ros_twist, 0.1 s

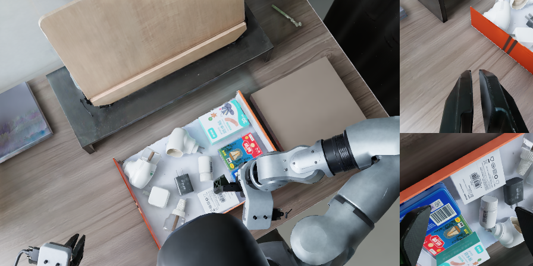R 155 -103 93, 7 29 -96, 43 86 29, 80. L 204 210 114, 60 -56 -58, -68 -74 2, 7. Camera 90 13 975, 22 -11 -97, -46 -89 0

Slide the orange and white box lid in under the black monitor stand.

right_twist: {linear: {x: -0.046, y: 0.018, z: -0.019}, angular: {x: -0.16, y: 0.25, z: 0.34}}
right_gripper: {position: 0.082}
left_twist: {linear: {x: 0.000, y: 0.000, z: 0.000}, angular: {x: 0.00, y: 0.00, z: 0.00}}
left_gripper: {position: 0.007}
